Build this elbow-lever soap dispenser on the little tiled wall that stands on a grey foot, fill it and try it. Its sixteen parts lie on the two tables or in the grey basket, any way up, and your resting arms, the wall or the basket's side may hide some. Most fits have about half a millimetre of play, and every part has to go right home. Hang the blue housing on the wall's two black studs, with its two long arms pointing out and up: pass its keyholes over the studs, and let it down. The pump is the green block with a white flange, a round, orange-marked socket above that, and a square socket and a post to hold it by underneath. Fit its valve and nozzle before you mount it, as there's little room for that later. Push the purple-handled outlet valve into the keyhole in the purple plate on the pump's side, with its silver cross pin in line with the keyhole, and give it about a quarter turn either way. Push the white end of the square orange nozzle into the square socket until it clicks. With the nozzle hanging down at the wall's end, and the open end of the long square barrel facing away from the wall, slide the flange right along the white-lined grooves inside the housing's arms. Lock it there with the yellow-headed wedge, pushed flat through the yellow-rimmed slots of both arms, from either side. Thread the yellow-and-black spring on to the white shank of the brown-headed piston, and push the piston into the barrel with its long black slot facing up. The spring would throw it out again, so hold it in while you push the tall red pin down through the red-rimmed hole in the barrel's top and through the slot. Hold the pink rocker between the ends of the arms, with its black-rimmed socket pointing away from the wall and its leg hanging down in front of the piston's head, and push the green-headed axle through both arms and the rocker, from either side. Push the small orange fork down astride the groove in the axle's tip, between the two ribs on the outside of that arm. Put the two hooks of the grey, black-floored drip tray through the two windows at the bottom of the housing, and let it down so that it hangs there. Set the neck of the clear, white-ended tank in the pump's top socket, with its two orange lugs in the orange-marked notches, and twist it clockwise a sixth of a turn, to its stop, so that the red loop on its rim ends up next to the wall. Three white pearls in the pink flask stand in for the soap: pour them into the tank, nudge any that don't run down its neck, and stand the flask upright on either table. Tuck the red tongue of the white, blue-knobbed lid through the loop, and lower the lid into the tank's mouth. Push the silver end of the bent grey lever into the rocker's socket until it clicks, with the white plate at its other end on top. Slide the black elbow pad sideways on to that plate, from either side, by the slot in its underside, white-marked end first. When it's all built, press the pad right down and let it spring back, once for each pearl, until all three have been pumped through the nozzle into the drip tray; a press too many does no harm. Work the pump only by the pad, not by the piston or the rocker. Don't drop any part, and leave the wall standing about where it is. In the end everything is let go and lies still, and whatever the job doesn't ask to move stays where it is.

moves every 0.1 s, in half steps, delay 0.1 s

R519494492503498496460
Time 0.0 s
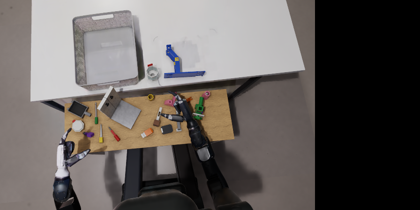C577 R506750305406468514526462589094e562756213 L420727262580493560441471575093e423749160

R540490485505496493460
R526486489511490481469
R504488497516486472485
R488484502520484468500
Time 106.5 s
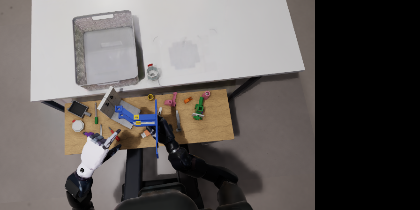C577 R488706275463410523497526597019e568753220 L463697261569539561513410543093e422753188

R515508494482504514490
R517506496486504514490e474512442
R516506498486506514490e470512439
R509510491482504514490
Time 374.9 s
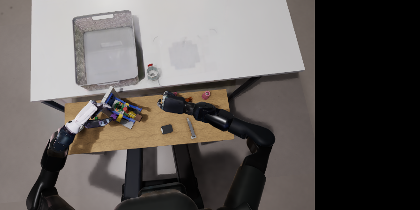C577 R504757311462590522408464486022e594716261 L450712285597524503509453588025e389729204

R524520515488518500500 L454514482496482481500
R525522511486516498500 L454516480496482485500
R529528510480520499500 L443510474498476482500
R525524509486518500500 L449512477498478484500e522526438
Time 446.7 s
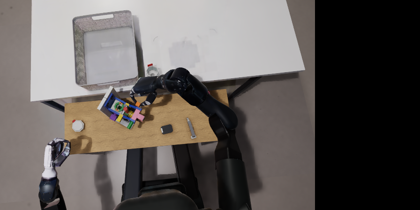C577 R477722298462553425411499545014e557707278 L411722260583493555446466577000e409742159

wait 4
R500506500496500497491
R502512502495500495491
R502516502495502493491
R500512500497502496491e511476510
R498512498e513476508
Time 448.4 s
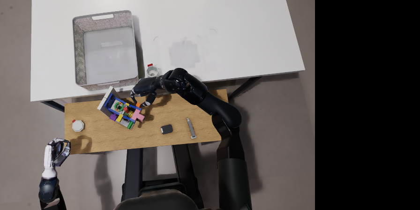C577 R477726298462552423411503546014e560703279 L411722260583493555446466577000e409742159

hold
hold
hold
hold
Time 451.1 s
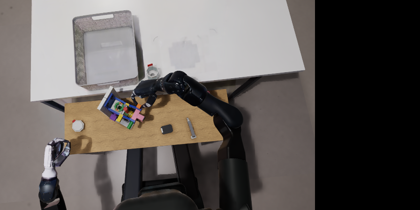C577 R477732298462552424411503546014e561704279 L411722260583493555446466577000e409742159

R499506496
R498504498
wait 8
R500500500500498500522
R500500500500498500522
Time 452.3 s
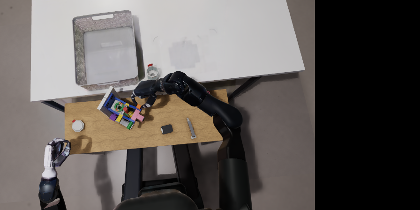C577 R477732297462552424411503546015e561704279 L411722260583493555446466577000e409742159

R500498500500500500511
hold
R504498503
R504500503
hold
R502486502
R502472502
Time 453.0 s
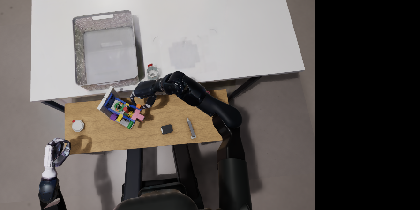C577 R477733297463552423411504546025e560704279 L411722260583493555446466577000e409742159

R500452500
R500438502
R500456502
R499480504
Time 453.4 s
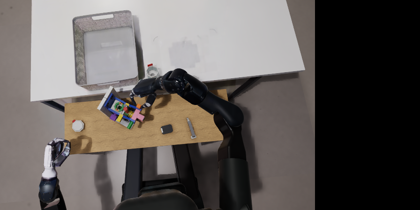C577 R477724297462552423411503546025e561701280 L411722260583493555446466577000e409742159

R500494500
hold
hold
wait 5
R499476510500500502540
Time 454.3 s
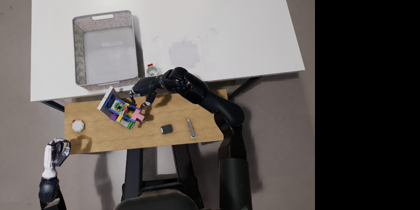C577 R477723297463552423411503546025e560699281 L411722260583493555446466577000e409742159

R499452522499502504540
R471446518496506516522
R445452505493510525508
R448476493493506519500
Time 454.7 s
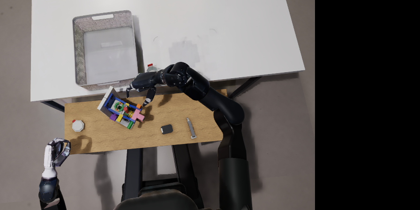C577 R473713301454546424413496550065e559697281 L411722260583493555446466577000e409742159

R450488493489510519500
R445484505485520524500
R451492516485526522500e485526492
R461500521483528518500e487526490
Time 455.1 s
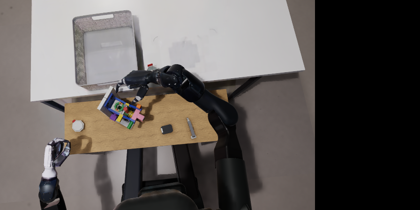C577 R463709302439532428422488561065e555701280 L411722260583493555446466577000e409742159

R477502535486532514500
R484506542488534513500
R492514545489534509500
R498516548491534507500
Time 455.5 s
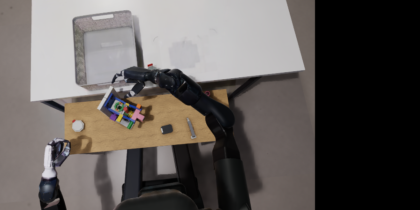C577 R461709312421520443440488579065e555704279 L411722260583493555446466577000e409742159

R505520553494536503500
R511522554494536503500
R538494580502542500500
R546478591506544501500e534424521
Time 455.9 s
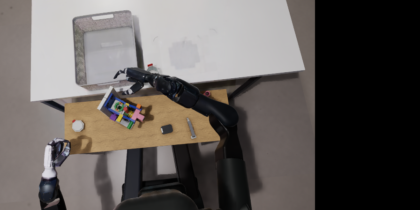C577 R461716321408515463462495592065e558700280 L411722260583493555446466577000e409742159

R544488581504540499500
R541488572504540499500
R542498564503540496500e507448509
R542496562503538496500
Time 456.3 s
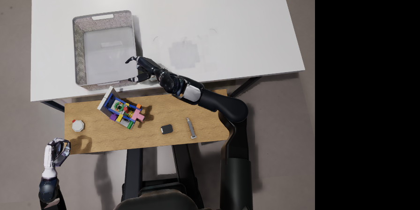C577 R469719333402517487486497599065e562691283 L411722260583493555446466577000e409742159

R543492558503536496500
R541500552503536494500
R544504546501536492500
R543504540499536494500
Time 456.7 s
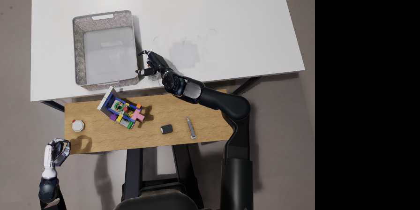C577 R480723343404523515516499599065e561684284 L411722260583493555446466577000e409742159

R538502533499536494500
R533508527497534492500
R517516508493532491500
R503516496489530490500
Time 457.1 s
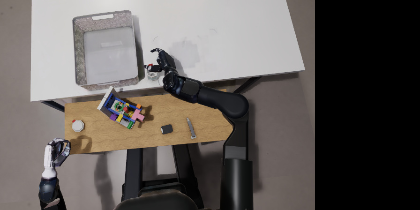C577 R489727348412529537539502592065e558679284 L411722260583493555446466577000e409742159

R494520483487528490500
R491518479489526490500
R486508484495514493500
R488512486497508494500
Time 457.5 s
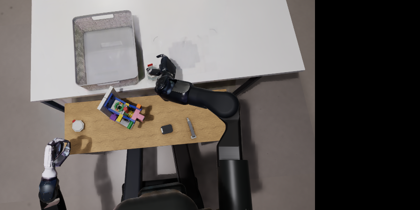C577 R491733345424540551558508581065e550676285 L411722260583493555446466577000e409742159

R498516486495512493500e464480497
R500518484493512493500e464478497
R487498492498508498500
R484496498
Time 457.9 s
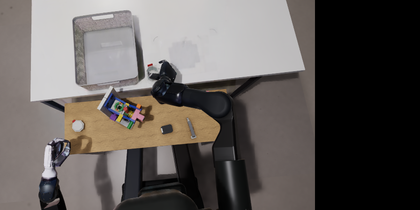C577 R493737342430546554565509576065e545674284 L411722260583493555446466577000e409742159

R492508499e476488497
R496514499e476484497
R486504502
R482500502
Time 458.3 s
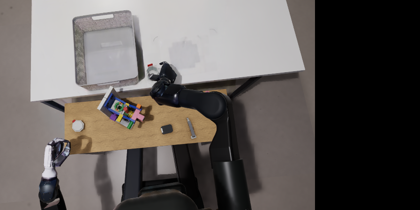C577 R494741342431547555566509575065e542673284 L411722260583493555446466577000e409742159

R492506501
R494504499e480486497
R496502501e482486498
R486488502
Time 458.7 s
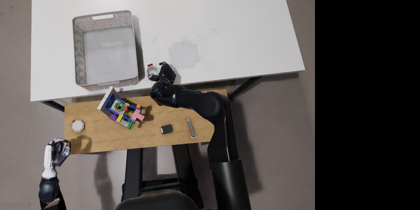C577 R494743342432548555566509574065e540672284 L411722260583493555446466577000e409742159

R484488502
R494494501
hold
hold
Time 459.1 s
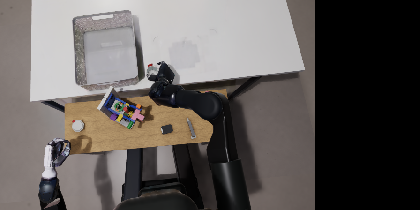C577 R492741342431546555566509575065e539671284 L411722260583493555446466577000e409742159

hold
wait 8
R500512502
R500522502
R496526499
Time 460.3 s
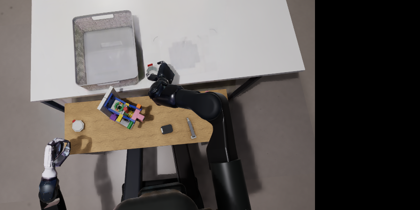C577 R492741343431545556566508575065e538671283 L411722260583493555446466577000e409742159

R497530496e475500495
R497524496e471492494
R482506496
R482506496
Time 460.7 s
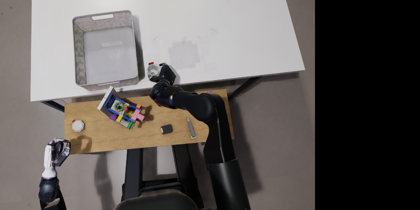C577 R492746343431546556566508575065e535672283 L411722260583493555446466577000e409742159

R492514497
R496518497e475498495
R498516498e476494495
R484498496
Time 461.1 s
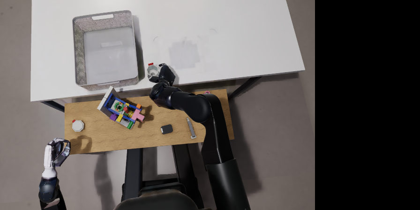C577 R494749343432547556567508574065e533672282 L411722260583493555446466577000e409742159

R484492498
R494498499
hold
hold
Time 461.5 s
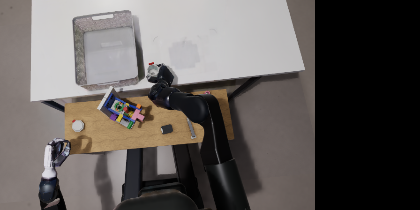C577 R492748343431546556566508575065e532672282 L411722260583493555446466577000e409742159

hold
hold
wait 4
R500500500500502500460
R502500500500502500460
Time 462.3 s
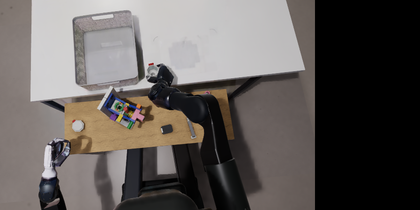C577 R491748343431546556566508575054e532672282 L411722260583493555446466577000e409742159

R502502498500500500460
R502502498500500500460
R502500500500500500460
R500472500
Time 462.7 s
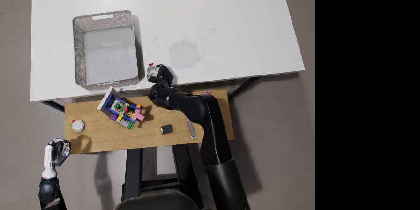C577 R491748343431546556566508575054e532671282 L411722260583493555446466577000e409742159

R498444500499500504490
R496416512502490514490
R499400526505478523490e550426503
R510398530505476525490e566430501
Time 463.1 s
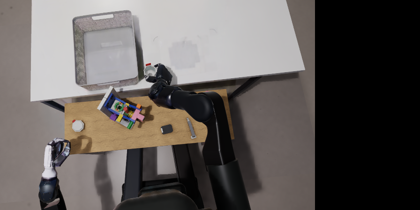C577 R488739341422541547557516581054e537663282 L411722260583493555446466577000e409742159

R511394526507476525490
R514394514509474525490
R519398507507474523490
R525394497507472521490
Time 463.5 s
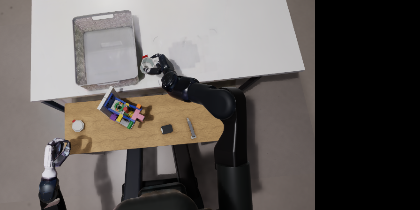C577 R487722342408526530536522591054e549653282 L411722260583493555446466577000e409742159

R525390493511472520490
R526394485512472518490
R523400479512470516490e582468479
R516408472514468514490e573476480
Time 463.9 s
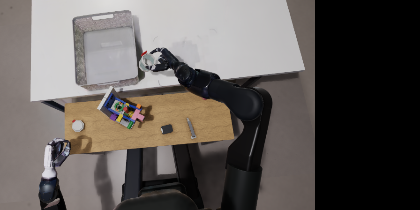C577 R488703337401514507509518598054e561645279 L411722260583493555446466577000e409742159

R520422472513470510490
R514436470513470506490
R503438464515468506490
R493446461516466504490
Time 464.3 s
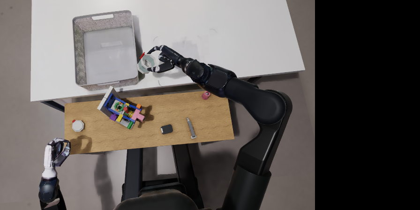C577 R489692329402510484485510598054e570642276 L411722260583493555446466577000e409742159

R491456462514466500490
R482468465514466498490
R476476467517466496490e501510504
R466492467515466492490e490520511
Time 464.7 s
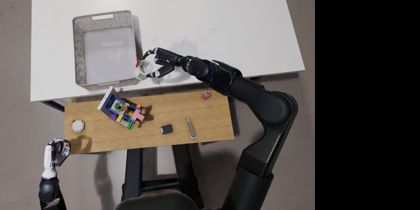C577 R486686321408513463463502593054e571640275 L411722260583493555446466577000e409742159

R467516473512468489490
R461540477510468487490
R445538470510466487490
R436542467508466487490
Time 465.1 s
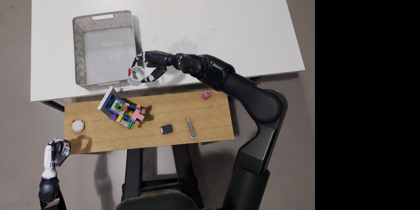C577 R478688315422526443440496580054e565644278 L411722260583493555446466577000e409742159

R432546467508468489490e442550524
R443544472505476491490e455554522
R457562476500480488490
R461572475502478484490
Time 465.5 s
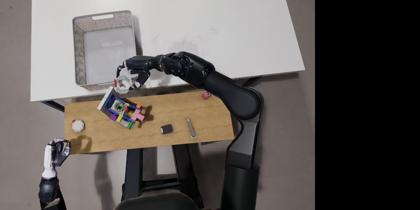C577 R468695310436534431426497568054e554651281 L411722260583493555446466577000e409742159

R452556469504476488490
R449554463502476488490e442550508
R452558465504478488490e445554507
R464566469500482486490
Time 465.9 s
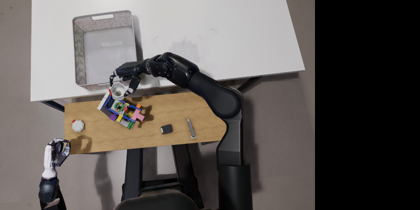C577 R459704305450542424417500555054e545658283 L411722260583493555446466577000e409742159

R477550475497486490490
R479534479499490496490
R484532486501492496490e484536502
R489532488501494496490e490538503
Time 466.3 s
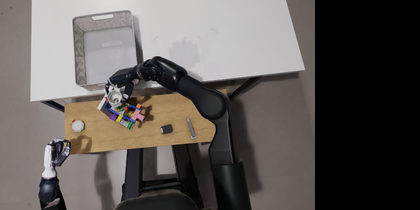C577 R455711302459545421412504548054e538664283 L411722260583493555446466577000e409742159

R495536491
R499532494499498496490
R498522498
R498518498
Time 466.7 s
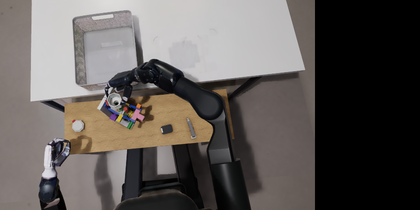C577 R455717301460545420412507547054e537669283 L411722260583493555446466577000e409742159

R498518498e502528502
R498518498e504532503
R504524499
R506520499
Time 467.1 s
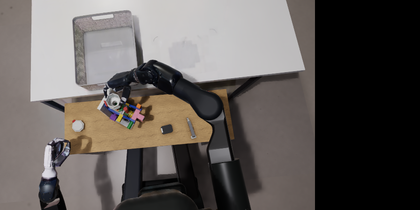C577 R454719300460545420412506547054e537671283 L411722260583493555446466577000e409742159

R502508498
hold
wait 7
R500502502499488496490
R498504502499478492490
